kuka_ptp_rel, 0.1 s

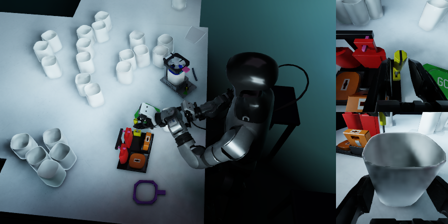R joints -8 -28 44 -10 25 2 -18, 276 -31 39, 84 46 -30, 48 -88 0, 72. L joints -42 12 -24 -2 -53 41 68, 394 72 100, 85 18 -49, 21 -98 0, 28. Camera 58 608 1090, 20 -53 -83, -94 -35 0

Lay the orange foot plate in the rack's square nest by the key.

R: GRIP(59.4)
L: PTP_REL {A1 0.28, A2 -0.08, A3 0.23, A4 -1.69, A5 -0.75, A6 1.08, A7 1.38}
L: GRIP(29.3)
